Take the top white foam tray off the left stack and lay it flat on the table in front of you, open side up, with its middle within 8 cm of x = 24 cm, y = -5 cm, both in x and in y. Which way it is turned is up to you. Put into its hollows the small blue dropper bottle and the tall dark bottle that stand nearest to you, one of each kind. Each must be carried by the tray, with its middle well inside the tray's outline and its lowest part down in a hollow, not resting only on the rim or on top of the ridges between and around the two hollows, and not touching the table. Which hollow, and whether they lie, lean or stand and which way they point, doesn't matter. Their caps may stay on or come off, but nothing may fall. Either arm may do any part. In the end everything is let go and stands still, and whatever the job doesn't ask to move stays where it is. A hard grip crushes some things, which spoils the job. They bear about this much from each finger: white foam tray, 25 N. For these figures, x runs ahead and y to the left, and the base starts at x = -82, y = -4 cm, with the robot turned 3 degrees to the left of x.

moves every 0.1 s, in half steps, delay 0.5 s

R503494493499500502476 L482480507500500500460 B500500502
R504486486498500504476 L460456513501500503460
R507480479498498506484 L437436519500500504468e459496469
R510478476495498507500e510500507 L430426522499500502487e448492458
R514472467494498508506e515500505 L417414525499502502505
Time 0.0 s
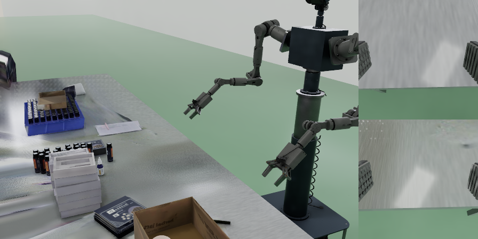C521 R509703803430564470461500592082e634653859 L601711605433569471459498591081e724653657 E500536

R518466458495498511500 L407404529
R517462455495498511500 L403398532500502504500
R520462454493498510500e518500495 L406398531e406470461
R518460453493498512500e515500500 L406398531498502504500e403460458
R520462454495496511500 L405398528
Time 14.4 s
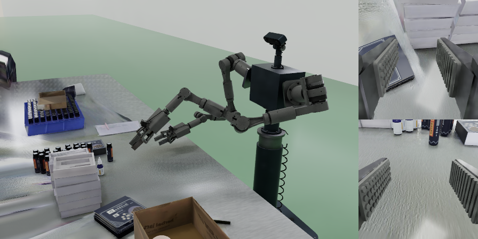C521 R464717734415528456454500589056e591704817 L447668609430567474467501594037e570645621 E500536

B518503498
B518503499
B518503499
B518502498
B518502498
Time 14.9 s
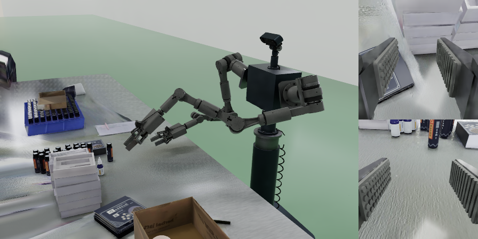C521 R459717732415528456454500589056e586704815 L442668608430567475467501594037e565645619 E500536

B517502498
B517502498
B517502498
B518502499
B518502499
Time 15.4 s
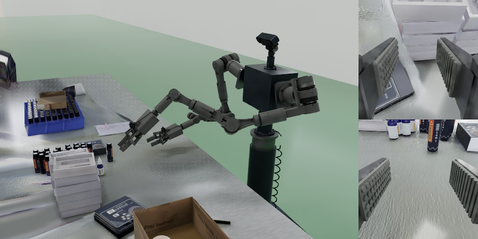C521 R454717730415528456454500589056e581704812 L435668605430567475467501594037e559645616 E500536

B518503498
B518503498
B518503498
B518502498
B518502499
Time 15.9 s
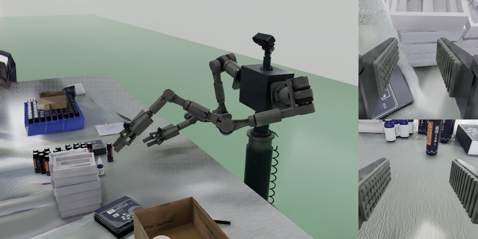C521 R448717728414528457455500589056e576704810 L429668604430567475468501595037e552645614 E500536

B518502499
B517502498
B517502498
B517502498
B518502498
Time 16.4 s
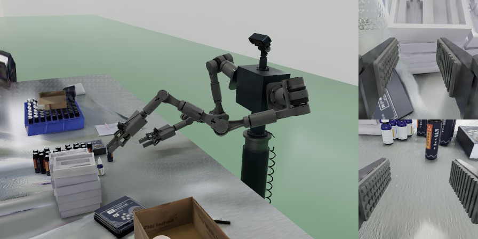C521 R442717726414528457455500589056e571704807 L423668602430567476468501595037e546645612 E500536

B518502499
B518503499
B518503498
B518503498
B518502498
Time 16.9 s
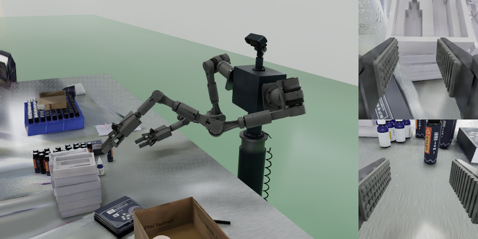C521 R436717724414528457455500589056e565704805 L416668600430567476468501595037e540645609 E500536

B518502498
B518502499
B518502498
B517502498
B517502498
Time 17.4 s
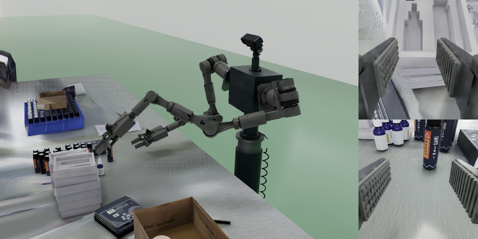C521 R431717722414528458456500590056e560704802 L411668598430567476469501595037e534645607 E500536

B517502498
B518503499
B518503499
B518503498
B518502498
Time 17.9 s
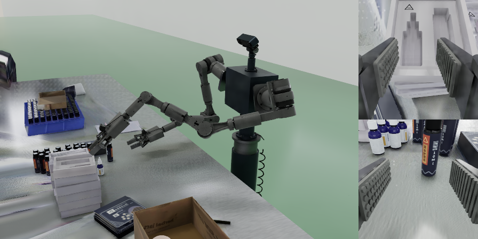C521 R425717720414528458456500590056e554704800 L405668596430567476469501595037e528645604 E500536

B518502498
B518502499
B513502499
B508501499
hold
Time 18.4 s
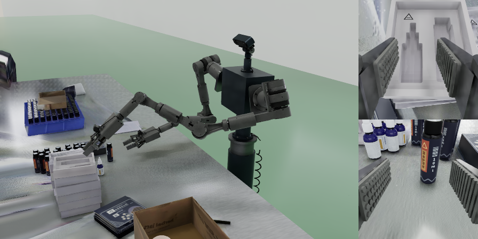C521 R419717718414528458456500590056e549704797 L398668594429567477470501595037e521645602 E500536

hold
hold
hold
R483510500 L499516510
R466520501 L497530522502502501500
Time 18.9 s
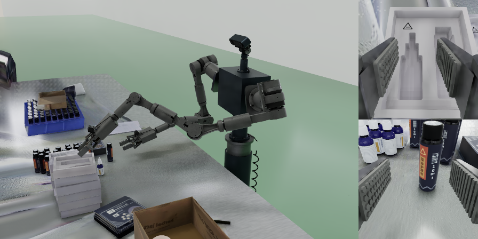C521 R415717716413528459457500590056e544704795 L393668592429567477470501595037e517645600 E500536

R453524496 L497540522
R446526492499500502500 L497550514
R450520487 L497548508
R457516483e449498495 L497544501
R467508484e456498498 L498536499e505506491
R473504486 L498530499e504504489
R486504491500500500460 L499514496498500499482
